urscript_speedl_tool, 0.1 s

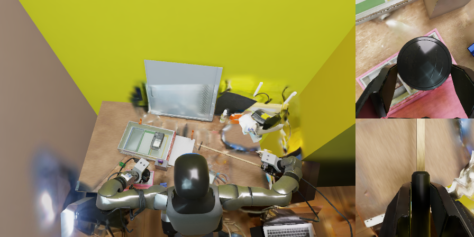R 406 1045 316, -38 91 17, 41 1 91, 18. L -203 1086 295, 22 92 32, 82 0 -57, 60. Camera 1156, -2 87 50, 100 2 0

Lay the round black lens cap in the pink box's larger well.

speedl(in_tool([0.000, 0.000, 0.000, 0.00, 0.00, 0.00]), a=5) # right
rq_move(255) # right
speedl(in_tool([-0.009, -0.003, 0.010, 0.03, -0.01, -0.08]), a=5) # left
rq_move(196) # left
